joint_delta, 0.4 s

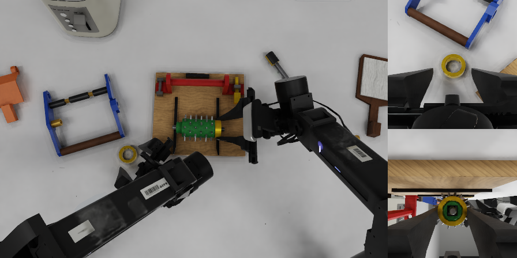R joints 16 109 63 -19 -56 -61, 336 -60 48, 0 87 -50, -100 -1 0, 42. L joints -53 110 68 -64 -43 69, 263 150 32, 42 57 -70, 80 -60 -1, 61. Camera 160 5 759, 24 0 -97, 2 -100 0

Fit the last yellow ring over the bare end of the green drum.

R500500500500500500458 L519502476552495532501
